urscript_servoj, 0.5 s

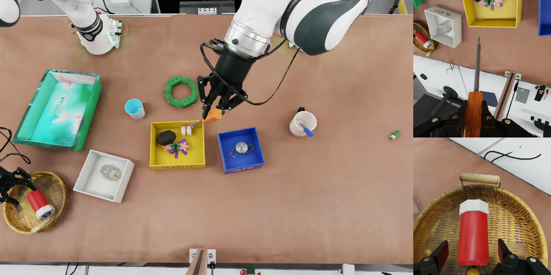R joints -22 47 5 -86 52 139 -102, 768 -671 81, 46 45 -77, 70 -72 0, 72. L joints 17 22 -67 -97 42 144 113, 599 33 459, 55 -39 -74, 11 91 -39, 21. Camera 860 33 1039, -32 -1 -95, 0 100 -1
servoj([-0.3904, 0.8128, 0.0910, -1.4973, 0.9122, 2.4269, -1.7784]) # right
rq_move(48) # right
servoj([0.2971, 0.3818, -1.1721, -1.6859, 0.7253, 2.5097, 1.9698]) # left
rq_move(194) # left

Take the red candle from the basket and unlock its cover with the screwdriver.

servoj([-0.3759, 0.8356, 0.0955, -1.4859, 0.9066, 2.4540, -1.7629]) # right
rq_move(49) # right
rq_move(255) # left
